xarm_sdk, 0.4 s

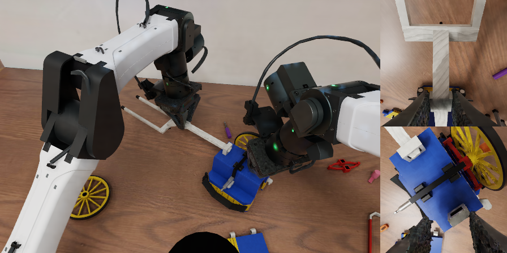R 301 -130 140, 31 14 -94, 41 -91 0, 37. L 425 47 125, -7 -17 -98, 86 -51 2, 19. Camera -25 2 567, 70 4 -71, 9 -100 3
right.set_servo_cartesian([300.9, -129.8, 139.7, 179.9, -19.8, 24.5])
right.set_gripper_position(341)
left.set_servo_cartesian([424.5, 46.6, 124.7, 178.8, 10.4, 59.3])
left.set_gripper_position(179)

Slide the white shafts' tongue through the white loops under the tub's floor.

right.set_servo_cartesian([302.4, -144.3, 139.7, 179.6, -25.2, 51.8])
right.set_gripper_position(414)
left.set_servo_cartesian([424.6, 46.6, 124.6, 178.7, 10.4, 59.3])
left.set_gripper_position(40)
